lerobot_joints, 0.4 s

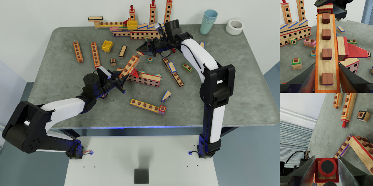R joints 20 116 104 -34 -58 25, 431 -2 225, 6 91 -40, 35 -39 -85, 31. L joints -27 80 29 41 18 4, 339 73 167, 69 -70 -20, -71 -71 1, 31. Camera -125 -9 823, 48 1 -88, -1 -100 -1
{"right_j1.pos": 19.5, "right_j2.pos": 116.0, "right_j3.pos": 104.1, "right_j4.pos": -34.1, "right_j5.pos": -57.8, "right_j6.pos": 24.8, "right_grip.pos": 35, "left_j1.pos": -27.0, "left_j2.pos": 80.1, "left_j3.pos": 28.8, "left_j4.pos": 40.6, "left_j5.pos": 18.0, "left_j6.pos": 4.4, "left_grip.pos": 36}

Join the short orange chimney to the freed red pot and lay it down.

{"right_j1.pos": 20.0, "right_j2.pos": 114.7, "right_j3.pos": 101.9, "right_j4.pos": -31.8, "right_j5.pos": -57.9, "right_j6.pos": 24.6, "right_grip.pos": 0, "left_j1.pos": -27.0, "left_j2.pos": 80.1, "left_j3.pos": 28.8, "left_j4.pos": 40.6, "left_j5.pos": 18.0, "left_j6.pos": 4.4, "left_grip.pos": 0}
